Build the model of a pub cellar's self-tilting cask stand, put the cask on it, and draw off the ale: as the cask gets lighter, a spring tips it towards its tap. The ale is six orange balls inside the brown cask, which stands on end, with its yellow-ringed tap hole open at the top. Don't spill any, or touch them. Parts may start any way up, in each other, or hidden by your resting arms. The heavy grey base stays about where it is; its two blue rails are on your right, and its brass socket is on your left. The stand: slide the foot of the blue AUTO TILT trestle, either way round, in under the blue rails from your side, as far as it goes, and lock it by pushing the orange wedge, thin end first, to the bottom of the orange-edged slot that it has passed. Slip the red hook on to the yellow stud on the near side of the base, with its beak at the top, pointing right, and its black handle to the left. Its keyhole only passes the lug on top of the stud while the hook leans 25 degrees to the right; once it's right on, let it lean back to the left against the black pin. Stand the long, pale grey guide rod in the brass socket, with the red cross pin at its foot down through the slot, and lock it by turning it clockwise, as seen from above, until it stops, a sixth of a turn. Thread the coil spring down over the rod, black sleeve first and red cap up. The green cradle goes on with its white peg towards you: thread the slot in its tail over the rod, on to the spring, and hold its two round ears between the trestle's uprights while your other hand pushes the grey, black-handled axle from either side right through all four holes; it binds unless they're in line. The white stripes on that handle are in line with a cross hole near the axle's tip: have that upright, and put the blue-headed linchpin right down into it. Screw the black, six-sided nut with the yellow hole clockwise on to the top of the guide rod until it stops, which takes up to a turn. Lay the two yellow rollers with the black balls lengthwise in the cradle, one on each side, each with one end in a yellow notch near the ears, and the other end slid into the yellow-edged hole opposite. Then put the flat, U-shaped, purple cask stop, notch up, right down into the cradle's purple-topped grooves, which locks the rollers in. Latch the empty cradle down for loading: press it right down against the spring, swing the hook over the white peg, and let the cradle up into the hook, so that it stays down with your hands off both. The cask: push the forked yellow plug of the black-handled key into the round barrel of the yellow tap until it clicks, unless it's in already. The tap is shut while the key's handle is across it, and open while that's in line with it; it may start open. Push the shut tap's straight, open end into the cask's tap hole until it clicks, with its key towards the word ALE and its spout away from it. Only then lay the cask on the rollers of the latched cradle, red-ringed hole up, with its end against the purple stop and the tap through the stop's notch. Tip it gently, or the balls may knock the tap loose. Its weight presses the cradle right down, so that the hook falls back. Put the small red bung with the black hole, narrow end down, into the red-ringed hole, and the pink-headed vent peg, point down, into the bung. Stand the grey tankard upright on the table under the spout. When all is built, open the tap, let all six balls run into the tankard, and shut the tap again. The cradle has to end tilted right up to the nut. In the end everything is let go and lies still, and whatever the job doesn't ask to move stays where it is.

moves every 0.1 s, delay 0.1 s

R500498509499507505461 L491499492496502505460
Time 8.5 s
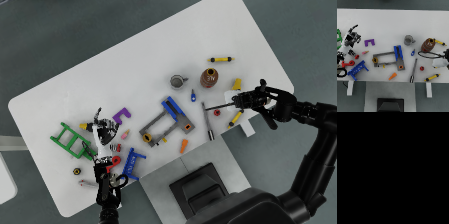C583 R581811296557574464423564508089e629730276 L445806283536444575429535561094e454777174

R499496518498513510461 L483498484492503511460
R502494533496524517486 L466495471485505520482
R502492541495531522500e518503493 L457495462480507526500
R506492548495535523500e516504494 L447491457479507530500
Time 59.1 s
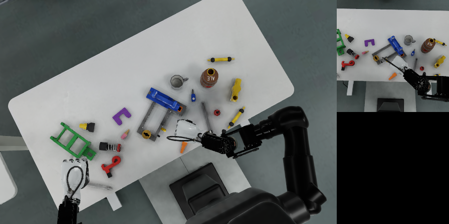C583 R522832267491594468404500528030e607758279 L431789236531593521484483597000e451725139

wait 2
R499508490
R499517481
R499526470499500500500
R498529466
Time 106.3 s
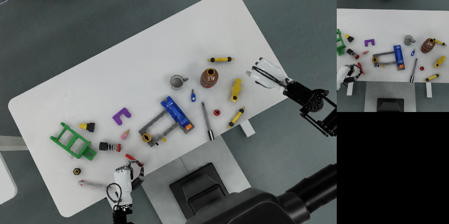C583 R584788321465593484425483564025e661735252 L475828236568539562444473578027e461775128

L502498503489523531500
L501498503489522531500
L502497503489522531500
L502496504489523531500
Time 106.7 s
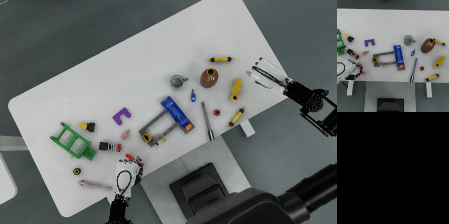C583 R584788321465593484425483564025e661735252 L477828236556577529488474596027e452765135

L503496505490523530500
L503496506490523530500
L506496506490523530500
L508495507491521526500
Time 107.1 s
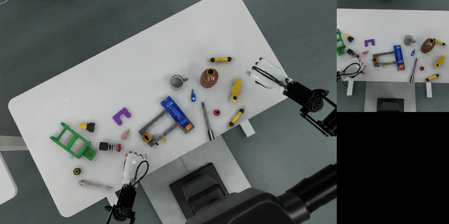C583 R584788321465593484425483564025e661735252 L477829236519598498529496596027e448762146

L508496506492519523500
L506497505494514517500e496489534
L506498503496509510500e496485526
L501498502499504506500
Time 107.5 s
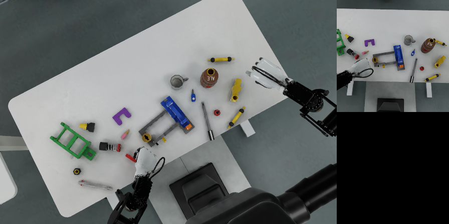C583 R584788321465593484425483564025e661735252 L480828238488598486548518586027e446762159

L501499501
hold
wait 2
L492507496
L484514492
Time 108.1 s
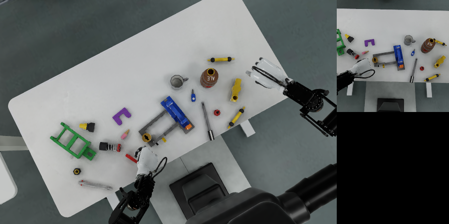C583 R584788321465593484425483564025e661735252 L480828238484598487550520584027e446760162

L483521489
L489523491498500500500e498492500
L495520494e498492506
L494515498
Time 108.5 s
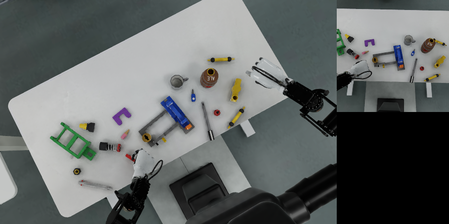C583 R584788321465593484425483564025e661735252 L476836235485598486551520584027e445758159

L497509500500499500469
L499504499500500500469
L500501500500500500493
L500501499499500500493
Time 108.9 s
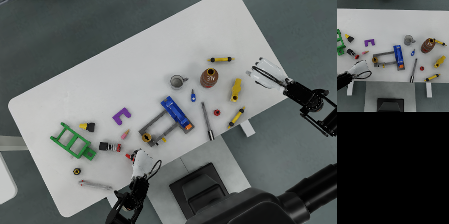C583 R584788321465593484425483564025e661735252 L474839235484598486550520584011e445758160

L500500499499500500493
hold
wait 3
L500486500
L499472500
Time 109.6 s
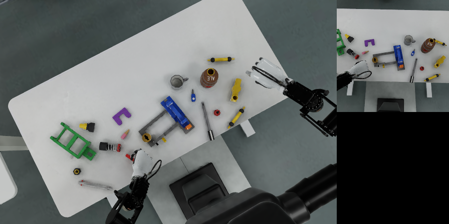C583 R584788321465593484425483564025e661735252 L475838235484598485550521584011e445757160

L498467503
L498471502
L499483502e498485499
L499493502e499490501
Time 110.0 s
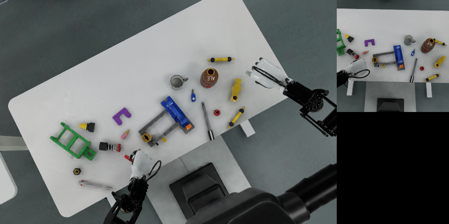C583 R584788321465593484425483564025e661735252 L475828235485598484550521584011e444752159

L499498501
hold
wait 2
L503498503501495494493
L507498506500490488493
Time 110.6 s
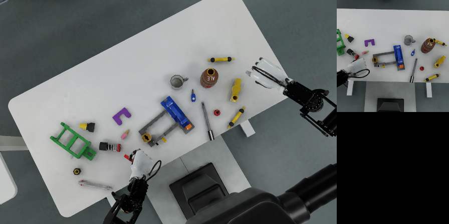C583 R584788321465593484425483564025e661735252 L475826235486598485550520584011e444751159

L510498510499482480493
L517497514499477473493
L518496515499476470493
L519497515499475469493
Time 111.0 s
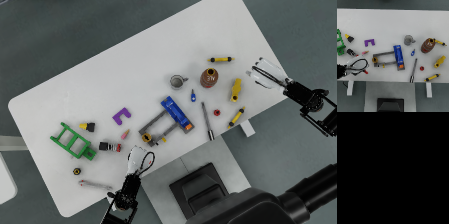C583 R584788321465593484425483564025e661735252 L481825239524596485529508595011e444754158

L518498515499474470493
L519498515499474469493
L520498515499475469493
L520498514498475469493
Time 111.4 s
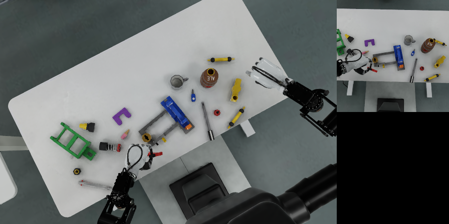C583 R584788321465593484425483564025e661735252 L489823246567574503493503600011e446761156

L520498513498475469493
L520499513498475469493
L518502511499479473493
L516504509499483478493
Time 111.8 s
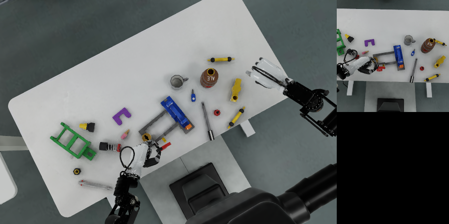C583 R584788321465593484425483564025e661735252 L496821253587538532460515591011e449770153

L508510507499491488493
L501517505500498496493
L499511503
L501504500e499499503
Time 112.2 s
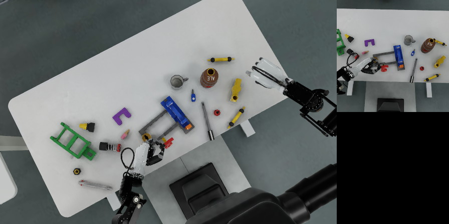C583 R584788321465593484425483564025e661735252 L498825255587525542453522585011e452776153

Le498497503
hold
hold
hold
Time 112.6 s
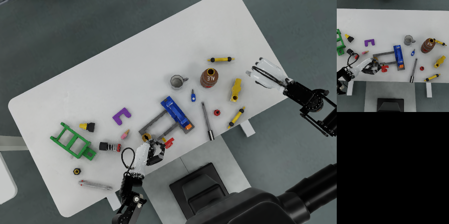C583 R584788321465593484425483564025e661735252 L499826255588525541453522586011e452776154

L502500501501500505493
L503501501503500510493
L507501500504500512493
L508501500503500513493
L507500502502501509493
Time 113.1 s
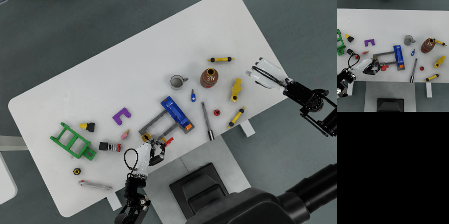C583 R584788321465593484425483564025e661735252 L499827256582537543450511586011e452776155

L503499504502501506493
L501500502501500503493
L502500500
L502500500
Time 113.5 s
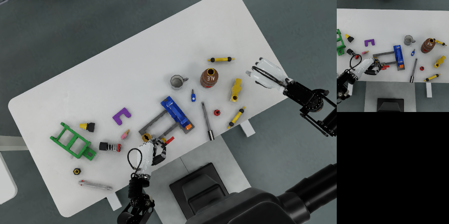C583 R584788321465593484425483564025e661735252 L500827256579542544449506586011e452777156

hold
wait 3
L499500501
L498500503
L498500503
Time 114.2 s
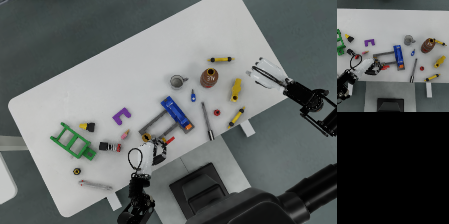C583 R584788321465593484425483564025e661735252 L500827257580542544450506586011e452777157

L498500504
L497499504
L497499504
L496499504
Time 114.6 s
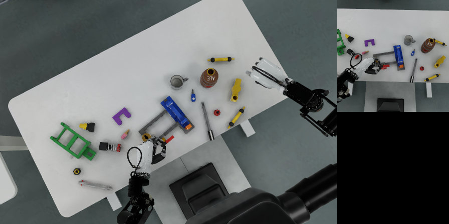C583 R584788321465593484425483564026e661735252 L499827258580542544450506586011e452777157

L496499504
L496499505
L496499505
L496499505
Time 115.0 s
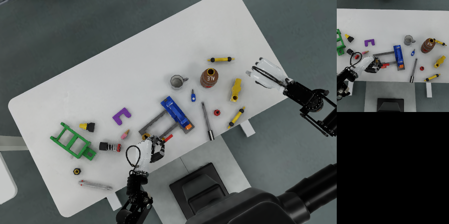C583 R584788321465593484425483564026e661735252 L498827259580542543450506586011e452777158

L495499506
L495499506
L496499505
L497499503
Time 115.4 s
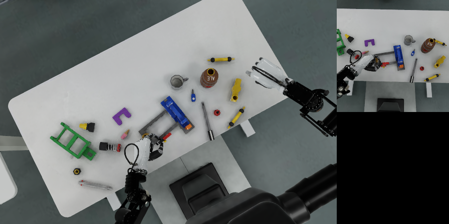C583 R584788321465593484425483564026e661735252 L497827261580542543450506586011e452777159

L498499502
L500500500
hold
hold
hold
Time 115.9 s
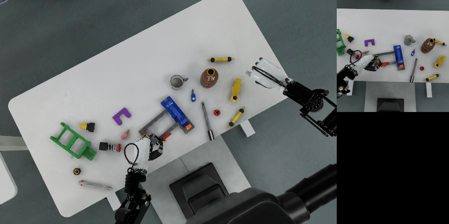C583 R584788321465593484425483564026e661735252 L497827261580542543450506586011e452777159

hold
L498500499502500497493
L497501498504500495493
L495502497505500494493
L495502496505500493493
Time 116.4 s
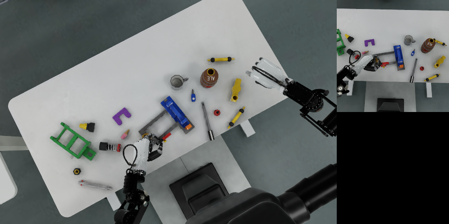C583 R584788321465593484425483564026e661735252 L496827261582536545450505587011e453778157

L495502496505500494493
L495502497504500495493
L497502498502499497493
L498501499
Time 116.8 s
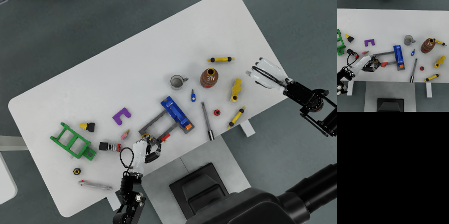C583 R584788321465593484425483564026e661735252 L495827259584527547451503587011e454779154

hold
hold
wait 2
L500500501497500502493
L502500502495500505493
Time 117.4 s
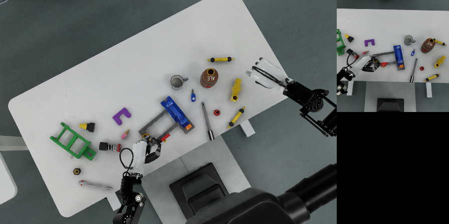C583 R584788321465593484425483564026e661735252 L495827260584527547450503587011e454779154

L503499503495501507493
L503499503495501507493
L503499502495500506493
L503499502495500506493
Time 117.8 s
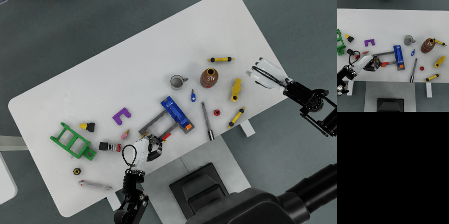C583 R584788321465593484425483564026e661735252 L496827261581537545450505587011e453778157

L502499502497500504493
hold
hold
hold
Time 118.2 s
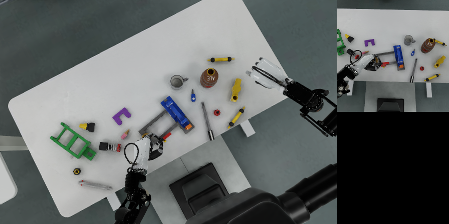C583 R584788321465593484425483564026e661735252 L497827261580542543450506586011e452777159

L500500499
L500500498
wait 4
L499499502
L497500504
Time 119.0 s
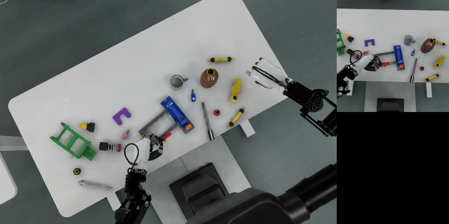C583 R584788321465593484425483564026e661735252 L497827261580542543450506586011e452777159

L497500504
L500500500
hold
hold
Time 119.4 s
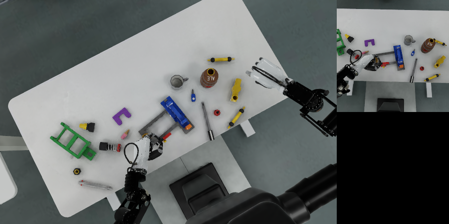C583 R584788321465593484425483564026e661735252 L496827261580542543450506586011e452776159

hold
hold
L498501500502501497493
L497501498504501495493
L495502497505500494493
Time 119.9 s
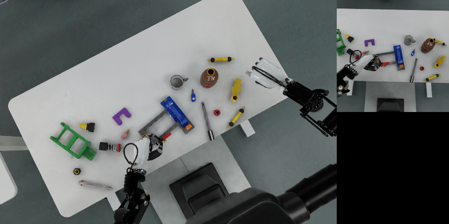C583 R584788321465593484425483564026e661735252 L496827261581539543451506587011e452777158

L495502497505499493493
L495502497505499493493
L496502497504500494493
L497502498502500497493
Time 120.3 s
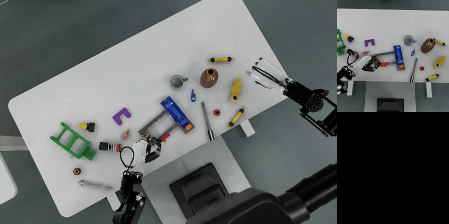C583 R584788321465593484425483564026e661735252 L495827260584528546451503587011e453778155

hold
hold
hold
L497503498505500494493
L493505495509500489493
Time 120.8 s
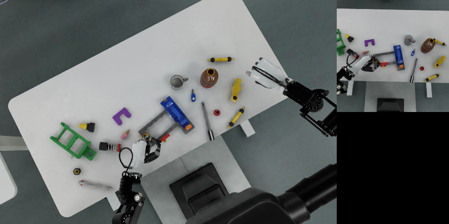C583 R584788321465593484425483564026e661735252 L494828259585524547452502587011e454780154

L492507494511499485493
L491508493513499483493
L493509494512499485493
L494508496509499488493
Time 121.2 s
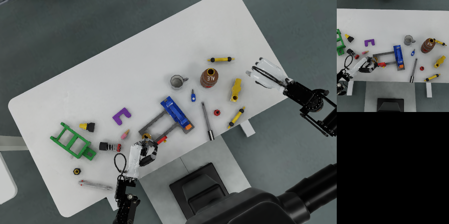C583 R584788321465593484425483564026e661735252 L491830256587497549451497587011e459786152

L497505499504500494493
L499502500
hold
hold
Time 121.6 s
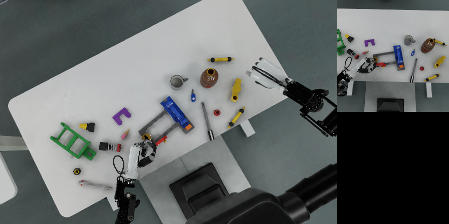C583 R584788321465593484425483564026e661735252 L490831256587487548451496587011e463790154

L500501500500500500521
L500501500500500500521
L500501500500500500512
hold
hold
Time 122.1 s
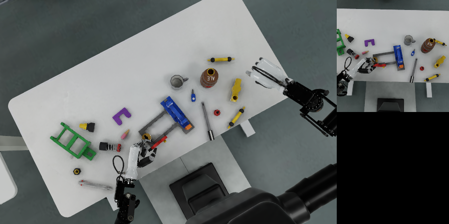C583 R584788321465593484425483564026e661735252 L489831256587488548451496587022e463790154

hold
hold
L497489498
L492478495
L488475493
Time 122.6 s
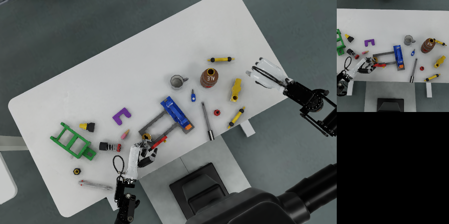C583 R584788321465593484425483564026e661735252 L489828255587487548451496587022e462789153

L489476493
L494486495e497494489
L497496498e502501494
hold
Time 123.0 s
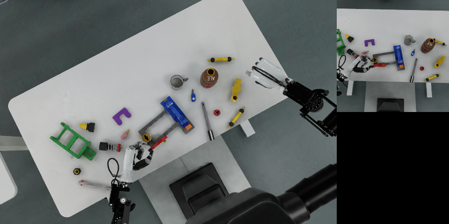C583 R584788321465593484425483564026e661735252 L486821253587488548451495587022e459784148

hold
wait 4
L493502495499502508505
L486505490497504516505
L472508482495507528500
